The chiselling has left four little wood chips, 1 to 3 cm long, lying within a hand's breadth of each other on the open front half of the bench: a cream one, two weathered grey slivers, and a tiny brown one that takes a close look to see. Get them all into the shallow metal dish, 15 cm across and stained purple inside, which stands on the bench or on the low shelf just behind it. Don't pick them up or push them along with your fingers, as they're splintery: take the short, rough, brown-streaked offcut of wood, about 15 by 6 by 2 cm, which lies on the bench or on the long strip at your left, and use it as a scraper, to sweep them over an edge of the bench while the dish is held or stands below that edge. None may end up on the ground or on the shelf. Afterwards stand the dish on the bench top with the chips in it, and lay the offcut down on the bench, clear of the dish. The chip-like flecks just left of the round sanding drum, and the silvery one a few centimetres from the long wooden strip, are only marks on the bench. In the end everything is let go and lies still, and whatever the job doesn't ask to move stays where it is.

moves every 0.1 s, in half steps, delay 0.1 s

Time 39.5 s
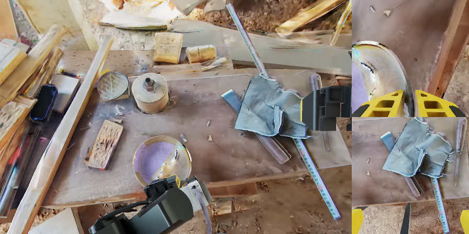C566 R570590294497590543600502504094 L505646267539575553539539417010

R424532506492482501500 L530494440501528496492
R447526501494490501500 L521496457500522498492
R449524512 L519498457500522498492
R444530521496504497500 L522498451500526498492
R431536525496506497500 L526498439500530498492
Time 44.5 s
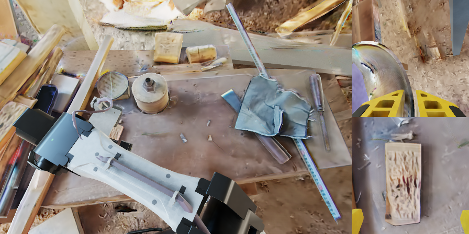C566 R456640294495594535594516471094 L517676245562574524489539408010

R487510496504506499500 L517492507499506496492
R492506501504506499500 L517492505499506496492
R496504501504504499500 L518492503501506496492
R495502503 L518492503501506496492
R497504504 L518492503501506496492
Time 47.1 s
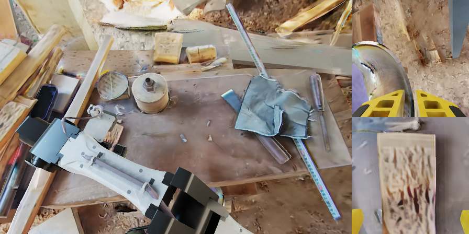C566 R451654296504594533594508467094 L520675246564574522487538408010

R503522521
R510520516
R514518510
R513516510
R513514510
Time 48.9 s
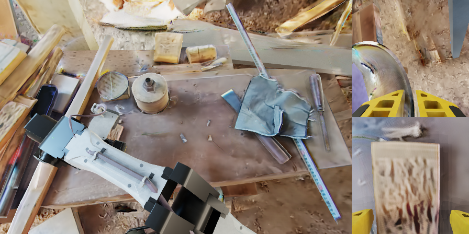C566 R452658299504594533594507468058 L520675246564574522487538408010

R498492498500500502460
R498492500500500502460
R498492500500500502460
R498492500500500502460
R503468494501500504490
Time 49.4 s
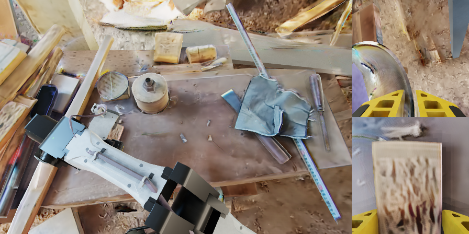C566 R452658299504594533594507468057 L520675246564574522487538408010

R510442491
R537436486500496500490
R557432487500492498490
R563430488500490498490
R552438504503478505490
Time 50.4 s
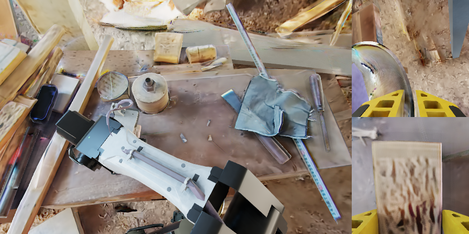C566 R470651295498595530600504492057 L520675246564574522487538408010

R542460513505448505490
R543462511505448505490
R541466511506448503490
R539466510504448503490
R539468512503446505490
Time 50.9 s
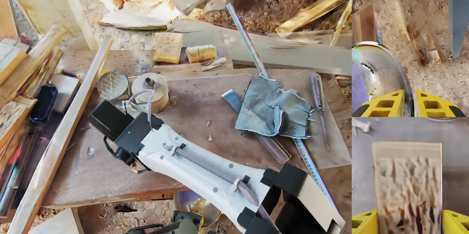C566 R480649297489595528598506519057 L520675246564574522487538408010

R540468513505446505490
R540468515505446505490
R540468515505446505490
R539470521507446507490
R539470521507446507490
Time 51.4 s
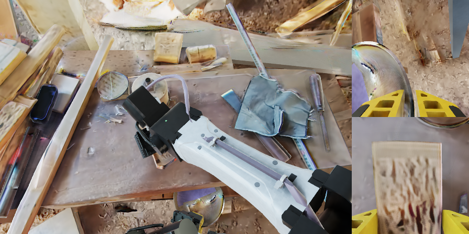C566 R490647299481595523588506546057 L520675246564574522487538408010

R541472525507444507490
R541472525505444507490
R544476527505444505490
R543476531505444507490
R542474541507442507490
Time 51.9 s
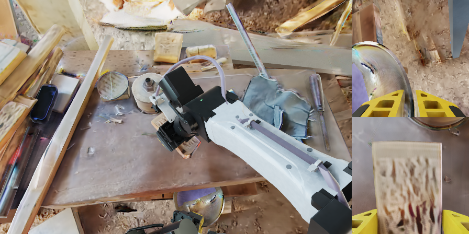C566 R502647304475596516572507569057 L520675246564574522487538408010

R541474549509442510490
R534478562511440510490
R534490564509440508490
R528498574509440508490
R521498582511442508490
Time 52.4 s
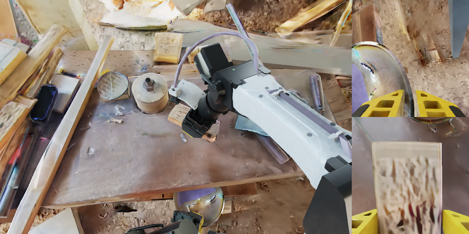C566 R515645313471595507547508588057 L520675246564574522487538408010

R510496573511452510490
R498500575511456510490
R487504577511460510490
R483506580511464510490
R488506561509472508490
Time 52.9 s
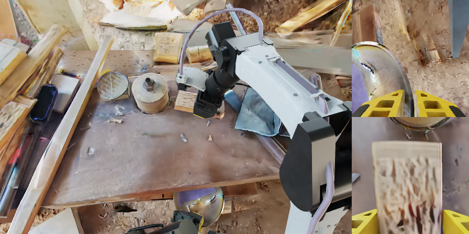C566 R518648329468595502520505598057 L520675246564574522487538408010

R493512533501476506490
R496518513493478505490
R495522505491480505490
R495518507493486505490
R492512509499490506490
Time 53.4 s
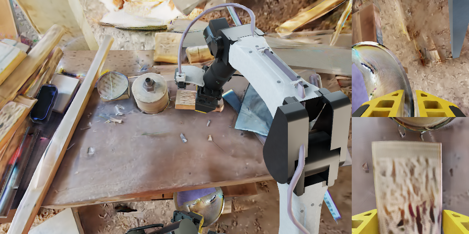C566 R518652331470595494508509599057 L520675246564574522487538408010

R492508513505494507490
R490512511505498507490
R491518507503498507490
R492518499499500506490
R490514500501500506490
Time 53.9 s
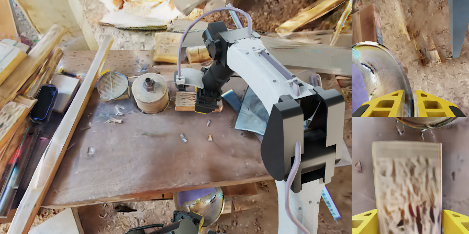C566 R518655332469595495505507600057 L520675246564574522487538408010

R492508499499500506490
R492502499499500506490
R492496501499500506490
R492496501499500506490
R492496501499500506490
R492496501499500506490
R492496501
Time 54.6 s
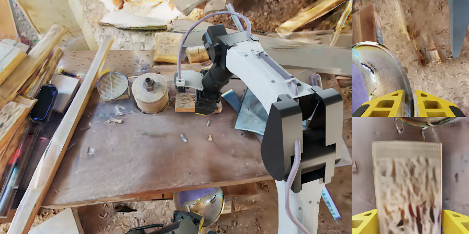C566 R517657332469595494505507600057 L520675246564574522487538408010

R494496501
R496498501
hold
hold
hold
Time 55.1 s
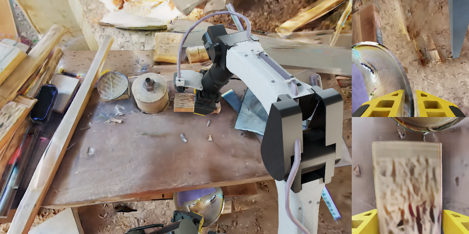C566 R517656331467594494505508600057 L520675246564574522487538408010

hold
R501504496500500500509
R504508490498500500500
R503514482
R505518472
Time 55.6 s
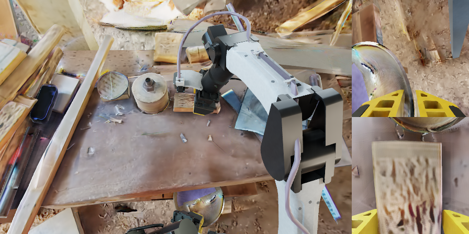C566 R517658331467594494505508600057 L520675246564574522487538408010

R503510458498498498500
R503506442
R505508430495498495500
R504508428495498495500
R500508425495500495500
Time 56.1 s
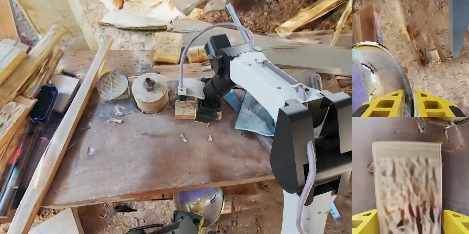C566 R517658324465594496504506600058 L520675246564574522487538408010

R498508425497500495500
R498508425497500493500
R498508425495500493500
R500508425495500493500
R502508425497500493500
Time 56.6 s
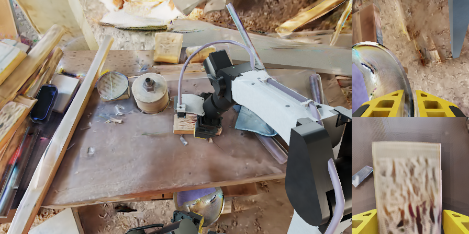C566 R516658313465593496503506600058 L520675246564574522487538408010

R502508427497500493500
R501508431497500493500
R501508431499494494500
R501508429499490494500
R504508428499486492500
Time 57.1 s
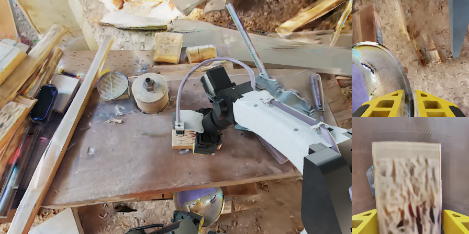C566 R515658302464593496501505600058 L520675246564574522487538408010

R503508430499484494500
R506508428501482494500
R508508428501480494500
R512508425501482494500
R514508427501484494500
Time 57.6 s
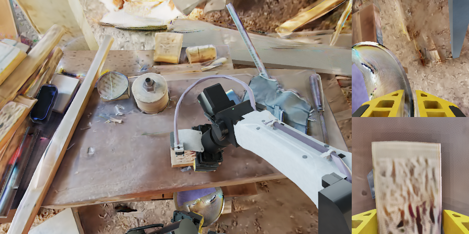C566 R515658290465593493492505600058 L520675246564574522487538408010

R516508428501490494500
R515508434501494494500
R512508449501496494500
R513508458501498494500
R512508463
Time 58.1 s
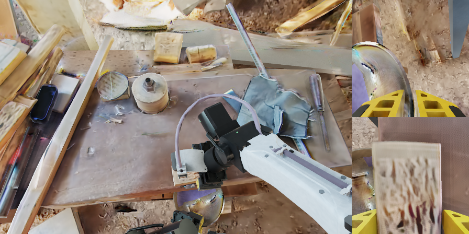C566 R516658279465593492486504599058 L520675246564573522487538408010

R512508461501502494500
R511508471501502494500
R510500473501502494500
R510492477503504494500
R509488479503502494500
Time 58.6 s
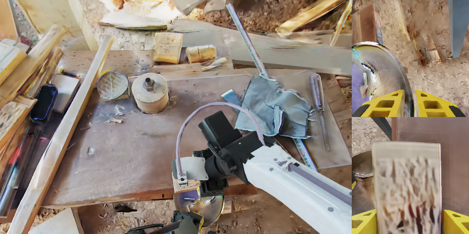C566 R516658274465593492486503599058 L520675246564573522487538408009

R511486484501502494500
R510494487499502494500
R507498493
R505498495
R505496497
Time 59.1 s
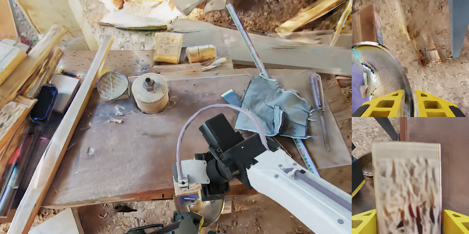C566 R517657272466594492487504599058 L520675246564573522487538408009

R505496497
R505496497
R504498499
R504500499
R503502496
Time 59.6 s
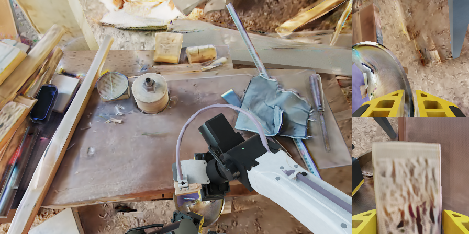C566 R517656273467594493488503599058 L520675246564573522487538408009

R503502496
R503502496
R503502496
R503502496
hold
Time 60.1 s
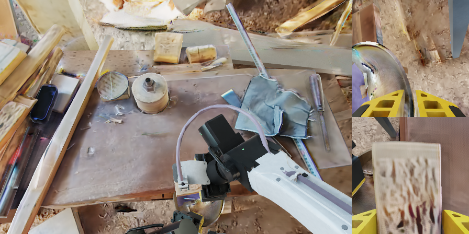C566 R517656272468594493488503599058 L520675246564573522487538408009

hold
hold
R494488521504502503490 L503500470500508500492
R489476543506502503490 L505502442500516500492
R488466563506502503490 L505502422500514500492
R485462579506502503490 L497504418498506502492
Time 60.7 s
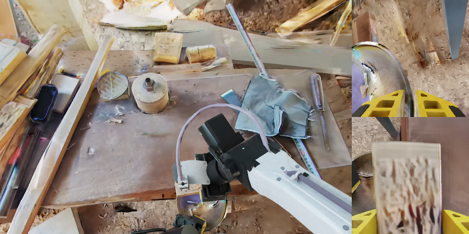C566 R517655273468594493488503599057 L522675242566573519483539410009

R494476572 L502482438499496494492
R500488563500500502490 L515454458499490482492
R503494557 L525432470498486473492
R500496547 L515448480497488479492
R498496548502498502490 L503444494496484487492
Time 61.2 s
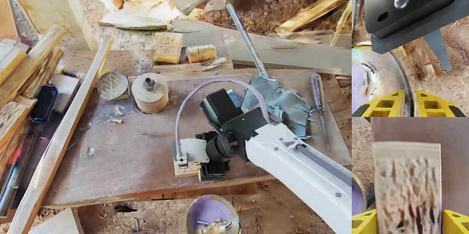C566 R517651285468595494490503600057 L526668229573566517484541410009

R499496555 L499424506498482488492
R500498561 L509402508497482481492
R503500571499498504490 L518380511499482480492
R505500578 L511382506500484488493
R502500563 L506414501499490492493
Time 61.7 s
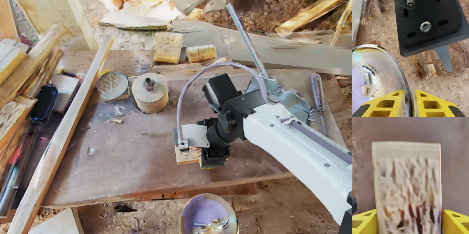C566 R518650293469595493491504600057 L524657230570568522490540409009

R502502559501496504490 L498422514499484492493
R502502561499494504490 L479430527498480500493
R501504557499496504490 L482438525498482498493
R502510539497496504490 L483452540499478494493
R500512522497494504490 L469478556500476500493
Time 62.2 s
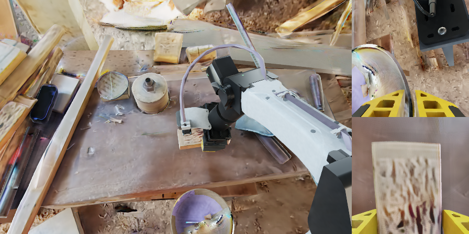C566 R520650302469595492490505599057 L520646232566570527496540408009

R501516518495494503490 L451496567499472506493
R501514518495496503490 L464494549500480502493
R499512518 L464496549500484500493
R497512520501498506490 L458498556500484502493
R497512520501500506490 L454502555502484502493
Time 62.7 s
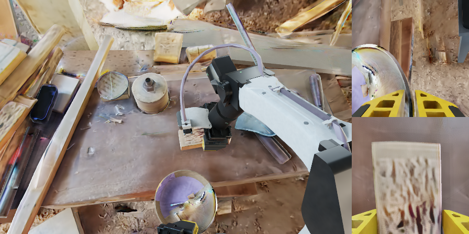C566 R520652303470595489488508599057 L512644245559571539512539409009

R499512516 L451508551499488504493
R497514516 L445510550499488504493
R497516516 L447514542497490504493
R497516516 L445516538497492504493
R498518514 L441516537497494506493
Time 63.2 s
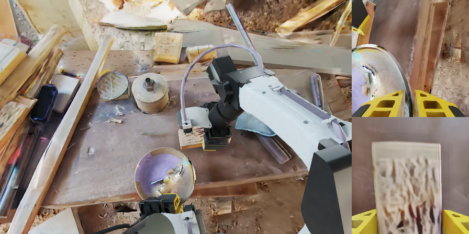C566 R520653303470595489488507599057 L502642260552570549528540413009

R498516514 L444516531497494506493
R498518512 L445516529495496505493
R498518512 L441518529495498503493
R500518510 L447518524495500503493
R501520508 L450518520494502501493
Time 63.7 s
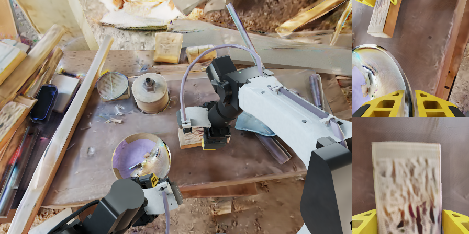C566 R520653304470595490488507599057 L489643271543572555539540417009

R501520508 L452518519492504501493
R501522506 L457518515491504503493
R501524504 L473526504492512501493
R501524504 L486526498492516499493
R502524502 L493528493492518499493
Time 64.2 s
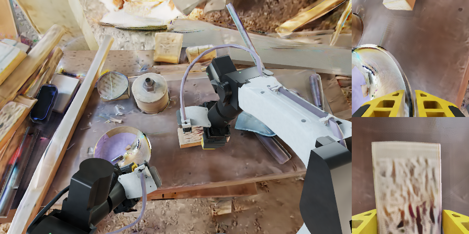C566 R520654305469595491488506599057 L477646277539575553542537417009

R502524502 L502524488494518497493
R502524502 L510522491501516496493
R502524502 L513524492503514494493
R502524502 L510526487499512496493
R502524502 L508530487496510497493
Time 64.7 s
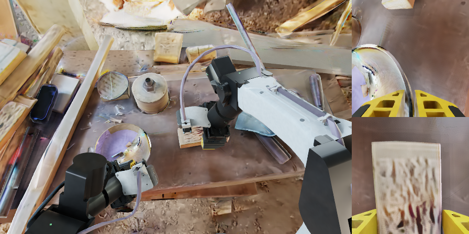C566 R520654305469595491488506599057 L477648279543574553538538416009

R502526502 L508528489498508498493
R502524502497498504490 L506528487498506498493
R502524502 L505526485496504497493
R502522502 L506522487496504497493
R502520502 L506518487496504497493
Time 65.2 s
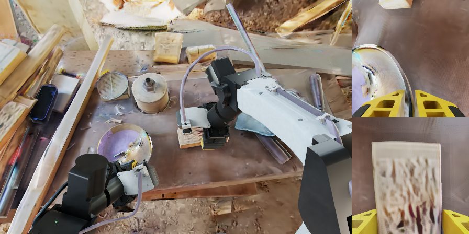C566 R520655305469595491487505599057 L478651280544572554537540416009

R502520502 L505516485496504497493
R502520502 L505516485496504497493
R502516500 L505514485496504497493
R502508500 L505514485494504497493
L504510487496504497493
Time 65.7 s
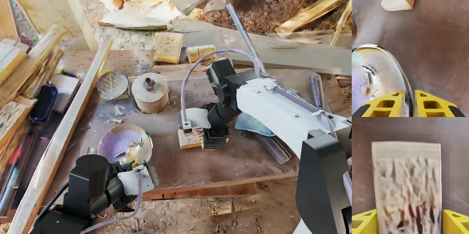C566 R520658305469594490487507599057 L478652280544572553537540416009

L504506490
L503504494
hold
hold
hold
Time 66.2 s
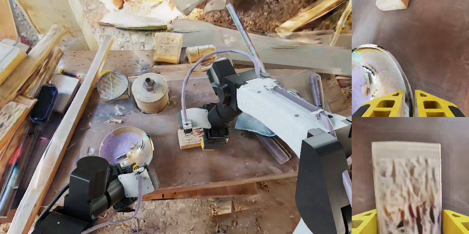C566 R520658305468594489487507599057 L478653278545572552536539415009

R500500502500502500532 L500500498498502500531
R500500502500502500532 L500500498498502500531
R500500500500502500519 L500500498500500500520
hold
L496502501
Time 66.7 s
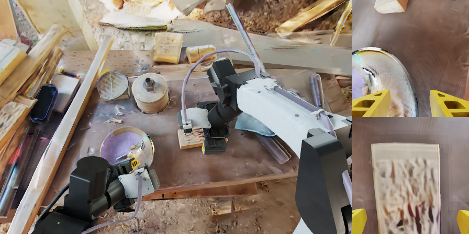C566 R520658305468594489487506599088 L479653278547572551535538415038

hold
R501482508504502501500 L503472509506500501500
R503464519508502501500 L510442514514502498500
R507438521508502501500 L516410517519502497500
R508412528512502502500 L519388519519500497500
R513388522512500502500 L517386505511498498500
R516374513510498502500 L511394492502496500500
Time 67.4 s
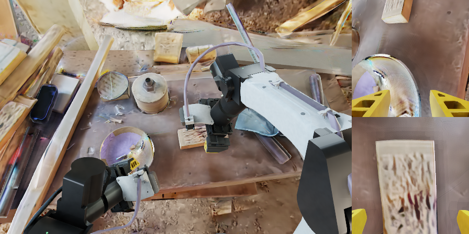C566 R522653306468594487489510599088 L479644276547571552533540414038

R514388510512496502500 L505414493500494500500
R509410510512494502500 L504428501502492498500
R503440507512494502500 L503452507504492499500
R501458508512496502500 L504464511505494497500
R500464510512496502500 L504470513507494497500
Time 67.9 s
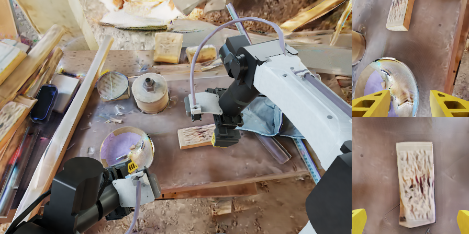C566 R524640305469594485489511599088 L480634272545574549534537413038

R500466510512498502500 L504470513507496497500
R500466510512498502500 L504470513507496497500
R500466510512498502500 L504470513507496497500
R501470508510498502500 L504476511
R501480504508498501500 L501488506
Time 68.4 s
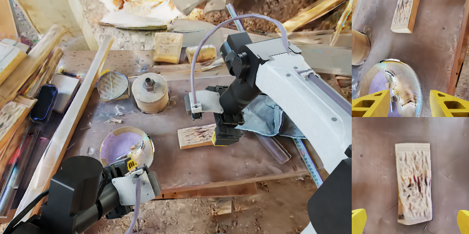C566 R524636306468594489488508599088 L480631274545573551535538415038

R502492502 L499494504
hold
hold
hold
hold
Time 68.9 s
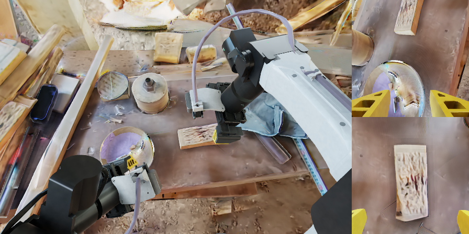C566 R524635306467594490487506599088 L480631274545572552536539415038

hold
hold
hold
hold
hold
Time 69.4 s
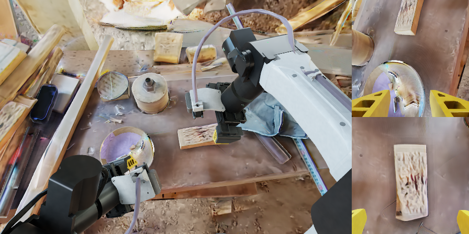C566 R524635306468594490487506599088 L480630274545572552536539415038

hold
hold
hold
hold
hold
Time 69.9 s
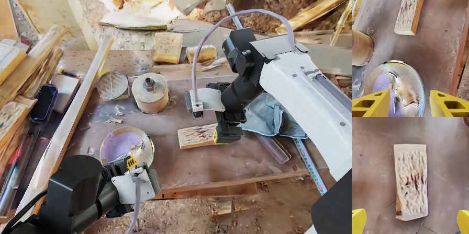C566 R524635306468594490487506599088 L480630274545572552536539415038

done
